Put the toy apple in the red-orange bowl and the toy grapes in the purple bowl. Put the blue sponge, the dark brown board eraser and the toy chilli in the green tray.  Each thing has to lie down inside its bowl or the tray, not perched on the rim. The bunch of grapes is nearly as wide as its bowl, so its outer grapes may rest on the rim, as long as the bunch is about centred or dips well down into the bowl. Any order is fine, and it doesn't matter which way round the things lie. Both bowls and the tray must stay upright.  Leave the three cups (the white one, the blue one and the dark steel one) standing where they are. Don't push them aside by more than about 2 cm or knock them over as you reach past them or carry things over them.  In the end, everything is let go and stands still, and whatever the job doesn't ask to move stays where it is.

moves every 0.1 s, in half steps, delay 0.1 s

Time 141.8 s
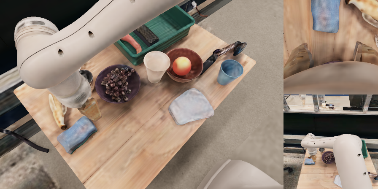C563 R457636307500600499573499432089e537521320

R498502501
hold
R485496480
R471492458
R464506441
R463522438
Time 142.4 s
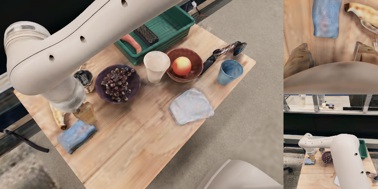C563 R453635302500600500573500432088e534521318

R474550454
R486570473
R499566492
R500552496
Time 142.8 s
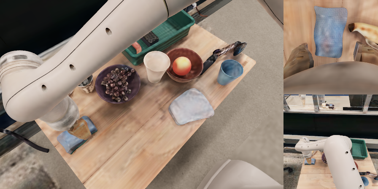C563 R449645295500600499574500432088e526527315

R499538498
R502530499
R500514500500502500460
R500504500500502500460
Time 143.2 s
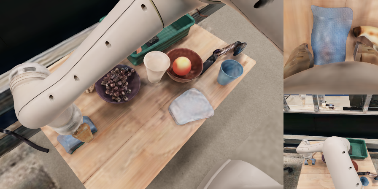C563 R449652294500600499573500432081e524531315

R499500498500500500460
R499500498500500500460
R500500500500500500460
R500500500500500500460
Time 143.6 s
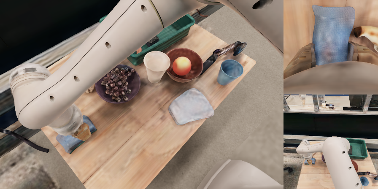C563 R449653294500600499573499432058e524531315

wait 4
R499486494
R500470489
R504444500
R511426515
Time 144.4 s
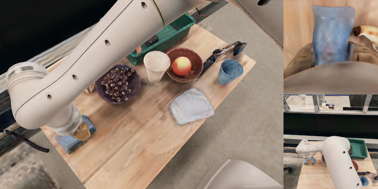C563 R449649293501600499573499432058e525529315

R531424557501496502490
R548430586501492502490
R561442607500488500490
R562452610500482500490
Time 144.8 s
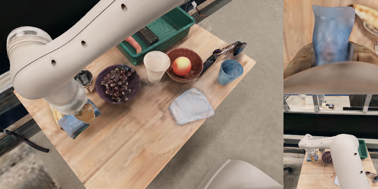C563 R456636305500600500577499437058e536521319

R566462613500478500490
R566466615500474500490
R567470617501468502490
R567472617501464502490
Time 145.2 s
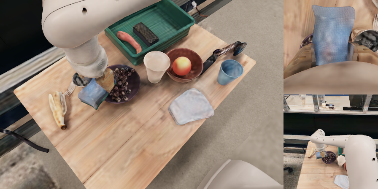C563 R468629327501600499589499455058e551517326

R570474618500464500490
R570476618500462500490
R570480618500460500490
R569482616500458500490
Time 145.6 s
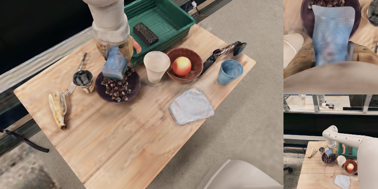C563 R481624350501600499599499486058e565516330

R571488615500458500490
R571490615500460500490
R573496615500462500490
R573500615500462500490
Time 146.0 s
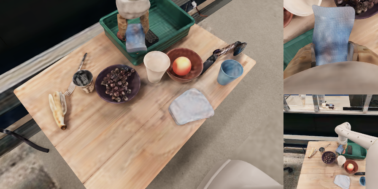C563 R495621374500600500598500521058e574518334

R573506615499464498490
R570510614500468500490
R568526610500472500490
R572538608499476498490
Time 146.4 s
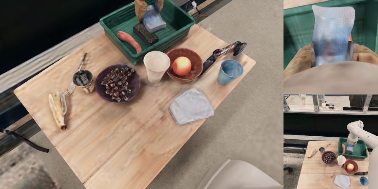C563 R508622397500600500588500548058e579525338

R561568592499482498490
R550588577500488500490
R534598544497492499490
R524596525
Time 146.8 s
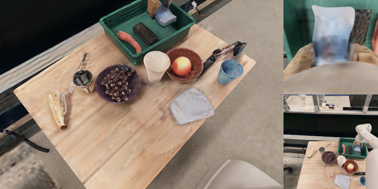C563 R518635415500600501580499560058e579539343

R510576509
R505558502
R502538499
R501530497
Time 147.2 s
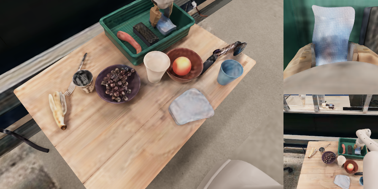C563 R521649417501600500580499560058e577548345

R500514500500500500516
R499506498500500500516
R498500501500500500512
hold
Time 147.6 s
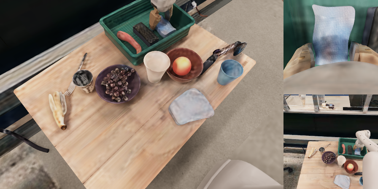C563 R521651418501600500580499560072e577550345

hold
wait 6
R500484500
R500468500
R501436502
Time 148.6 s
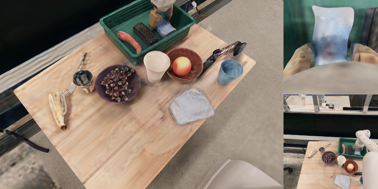C563 R521650417501600499580499560073e577549345

R504416500
R522396500
R539384494
R553384493
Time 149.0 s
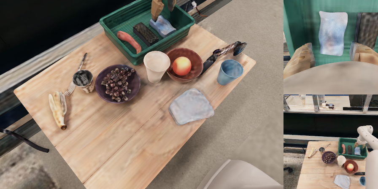C563 R523634416502600499580499560073e581539343

R559394490
R551420491
R539442494e533444480
R520470496e514466487
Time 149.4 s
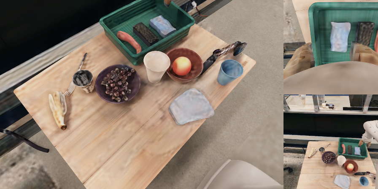C563 R533616414501600499580500560073e591526340

R510484504
hold
hold
hold
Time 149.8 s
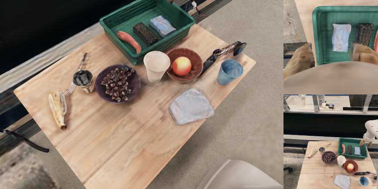C563 R535614414501600500580499560073e592522339

hold
hold
hold
hold
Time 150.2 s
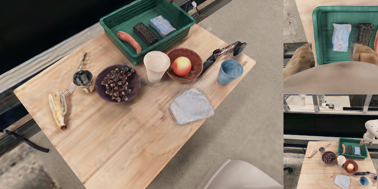C563 R535613414501600500580499560073e592522339

hold
hold
hold
hold
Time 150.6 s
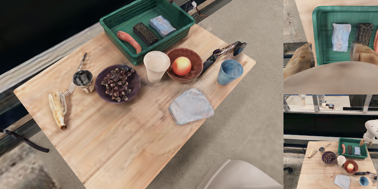C563 R535613414501600500580499560073e592522339

hold
hold
hold
hold
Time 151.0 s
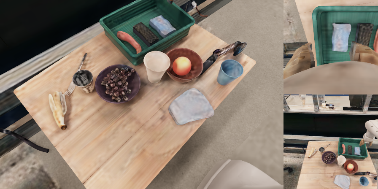C563 R535613414501600500580499560073e592522339

done
